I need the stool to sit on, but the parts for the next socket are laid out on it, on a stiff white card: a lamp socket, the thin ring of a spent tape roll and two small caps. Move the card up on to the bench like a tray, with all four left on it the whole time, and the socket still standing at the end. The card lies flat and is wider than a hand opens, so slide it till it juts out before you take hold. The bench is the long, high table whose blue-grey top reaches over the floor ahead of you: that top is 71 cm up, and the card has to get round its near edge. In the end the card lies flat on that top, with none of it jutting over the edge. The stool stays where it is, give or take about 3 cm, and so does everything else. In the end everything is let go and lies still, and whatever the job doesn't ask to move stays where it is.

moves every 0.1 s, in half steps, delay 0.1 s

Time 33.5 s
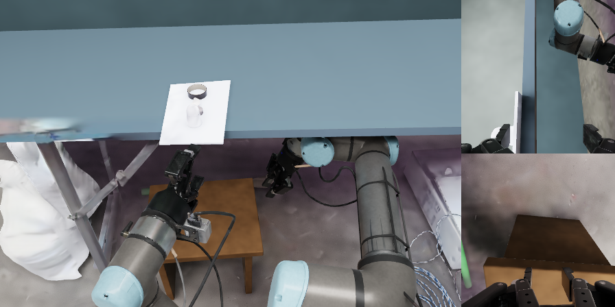C543 R522719444455589491519499402040 L482634396534501594500600499087

L498506500
L498506500
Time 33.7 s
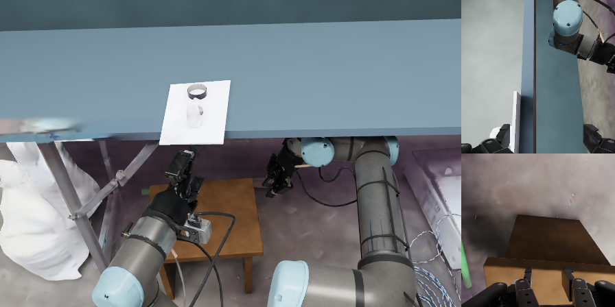C543 R522719444455589491519499402040 L482634397534501594500600499087

L498506500
L498504500
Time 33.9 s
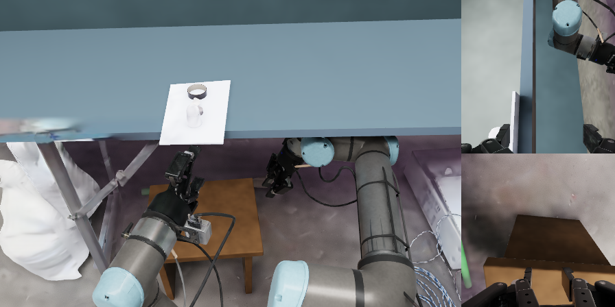C543 R522719444455589491519499402040 L482635397534501594500600499087

hold
hold
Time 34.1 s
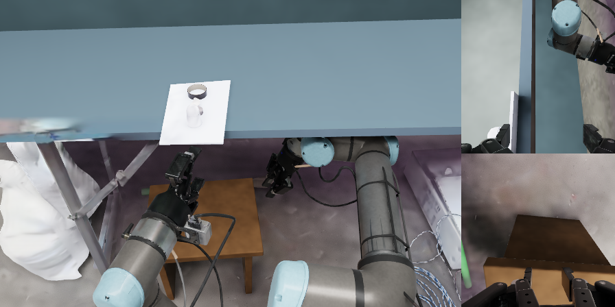C543 R522719444455589491519499402040 L482635397534501594500600499087

hold
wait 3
L497498504
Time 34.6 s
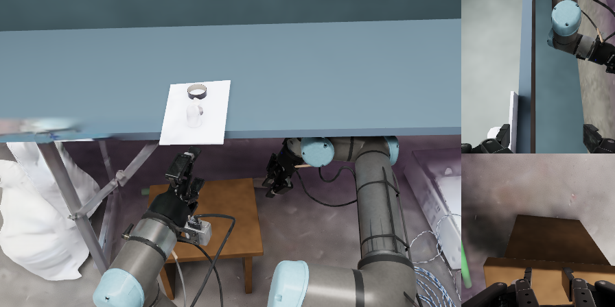C543 R522719444455589491519499402040 L482635396534500594500600500087

L496496510
L497496516
L498496522
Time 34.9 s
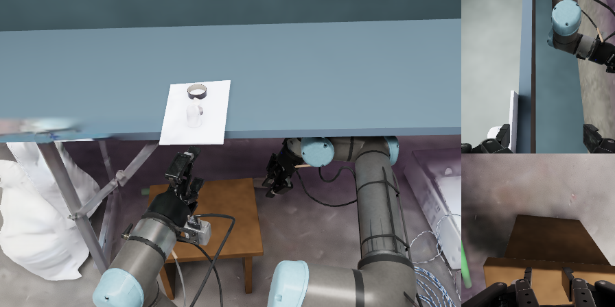C543 R522719444455589491519499402040 L482635397534500594500600500087

L499498530
L498498538
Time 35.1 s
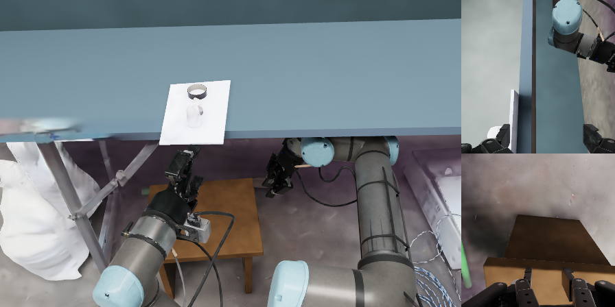C543 R522719444455589491519499402040 L482635398534500594500600500087

L499498544
L498498548
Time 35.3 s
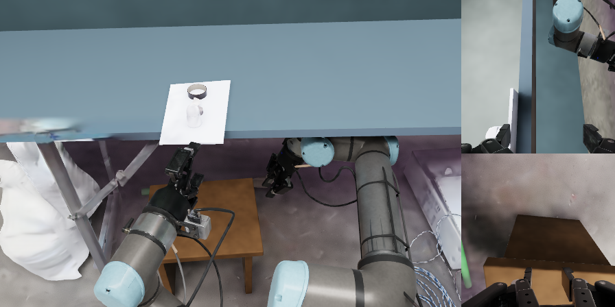C543 R522719444455589491519499402040 L482635400534500594500600500087

L500500551
L500500551
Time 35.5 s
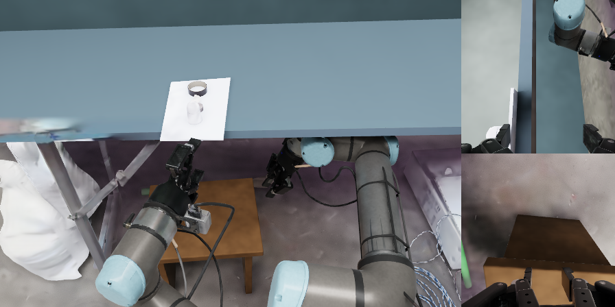C543 R522719444455589491519499402040 L481635403534500594500600500087

L500500551
L500500551
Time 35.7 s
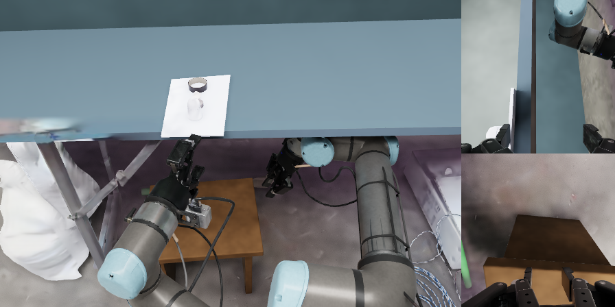C543 R522719444455589491519499402040 L481635405534500594500600500087

L500500549
L499500546
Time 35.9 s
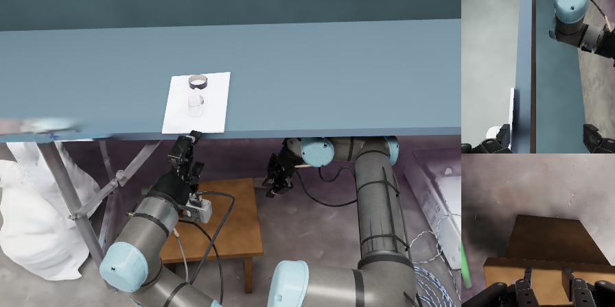C543 R522719444455589491519499402040 L482635409534500594500600500087

L500500540
L499500534
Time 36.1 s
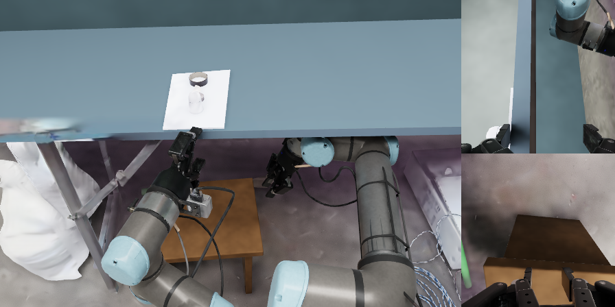C543 R522719444455589491519499402040 L482635411534500594500600500087

L500500526
L499500520
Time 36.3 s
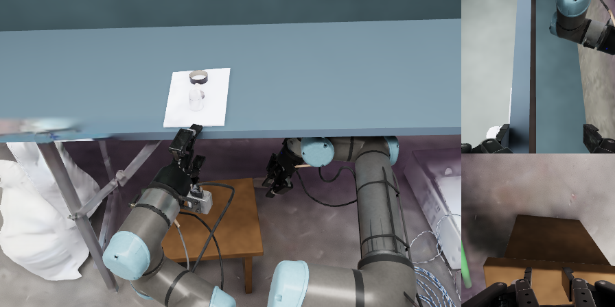C543 R522719444455589491519499402040 L482635414534500594500600500087

L500498502
L500496486
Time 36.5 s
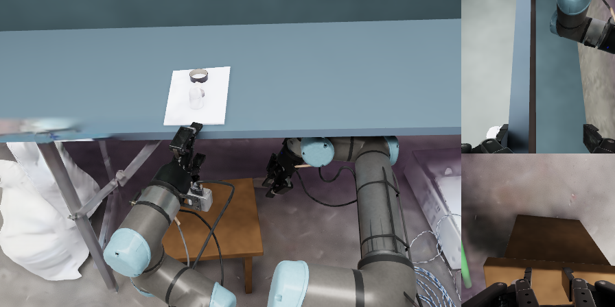C543 R522719444455589491519499402040 L481635415534500594500600500087

L500490474
L500486464
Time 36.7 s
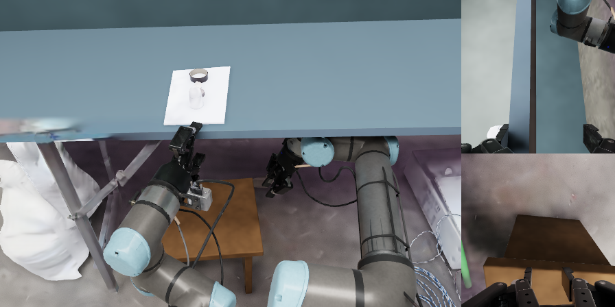C543 R522719444455589491519499402040 L481635414534500594500600500087

L502482460
L502476460
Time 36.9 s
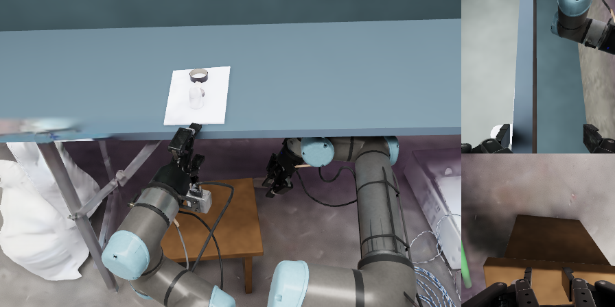C543 R522719444455589491519499402040 L481634413534500594500600500087

L502472462
L502470462
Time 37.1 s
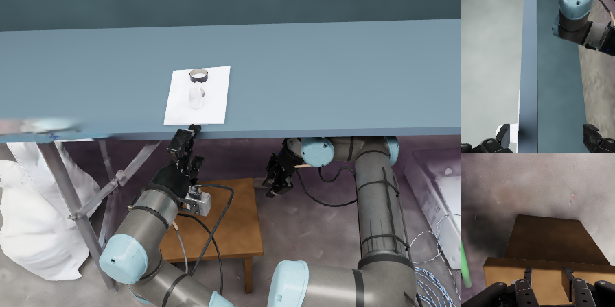C543 R522719444455589491519499402040 L481632410534500594500600500087

L502468464
L502466464
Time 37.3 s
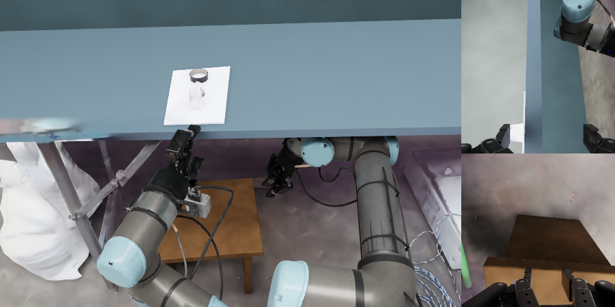C543 R522719444455589491519499402040 L481631408534500594500600500087

L502464464
L502472474
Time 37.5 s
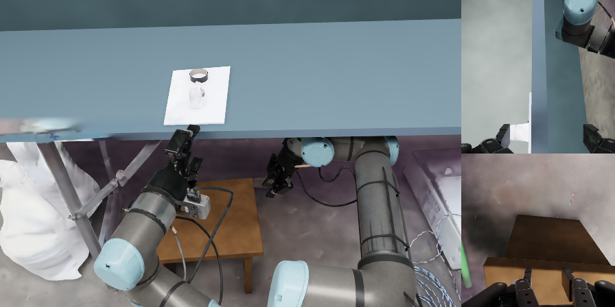C543 R522719444455589491519499402040 L481629406534500594500600500087

L501480482
L502488490
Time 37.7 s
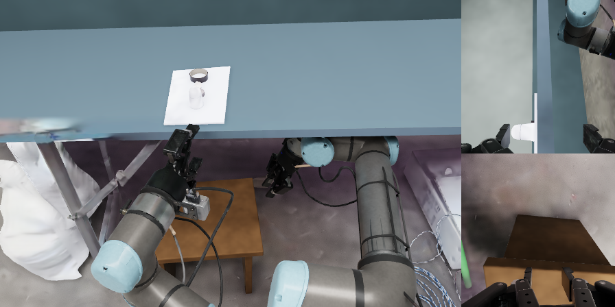C543 R522719444455589491519499402040 L481627404534500594500600500087

L501494494
L503496496
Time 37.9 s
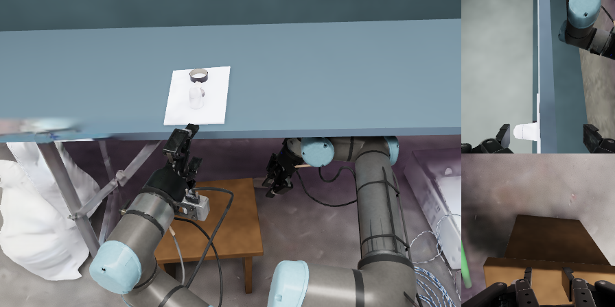C543 R522719444455589491519499402040 L481626403534500594500600500087

hold
hold
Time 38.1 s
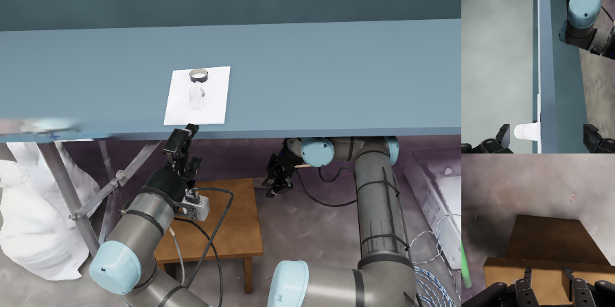C543 R522719444455589491519499402040 L481626403534500594500600500087

hold
hold
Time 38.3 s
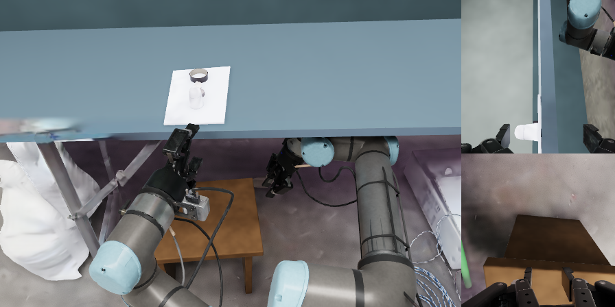C543 R522719444455589491519499402040 L481626403534500594500600500087

hold
hold
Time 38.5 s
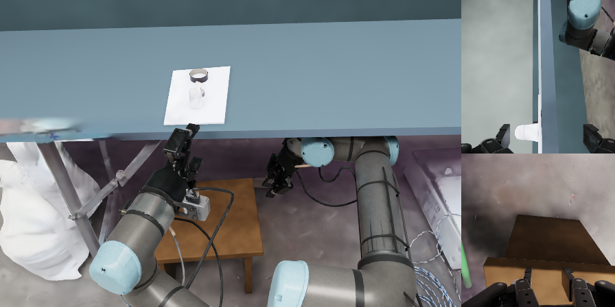C543 R522719444455589491519499402040 L482626403534500594500600500087

hold
hold
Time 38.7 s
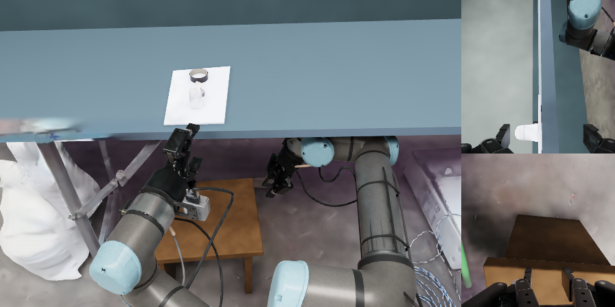C543 R522719444455589491519499402040 L482626403534500594500600500087

hold
hold
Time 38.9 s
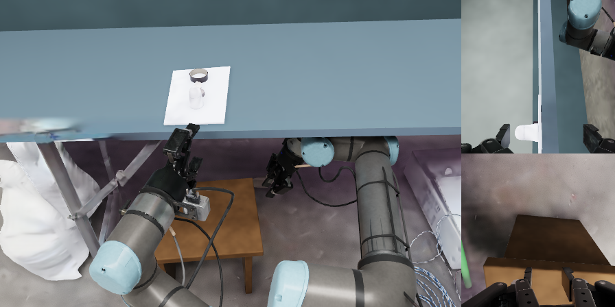C543 R522719444455589491519499402040 L482626403534500594500600500087

hold
hold
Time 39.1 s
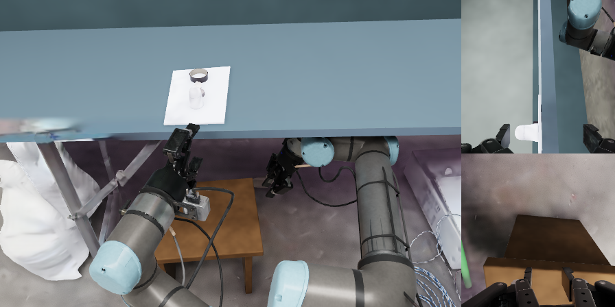C543 R522719444455589491519499402040 L482626403534500594500600500087

hold
hold
